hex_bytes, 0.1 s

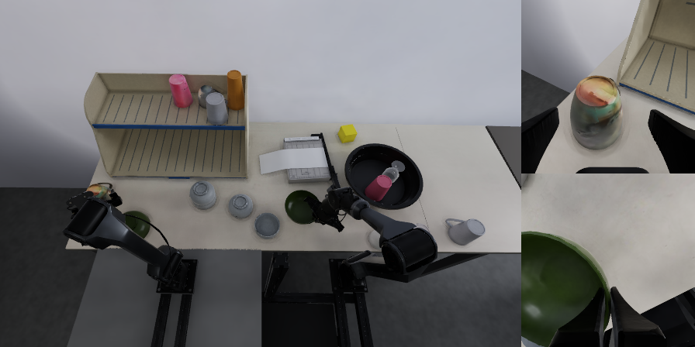R 228 930 370, -16 98 14, 74 21 -64, 6. L -588 910 433, -41 47 78, 89 0 46, 99. Camera 1017, 2 86 52, 100 -2 0

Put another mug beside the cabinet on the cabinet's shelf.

800800800800800800FFF7E97E38007FD7FF7F5000
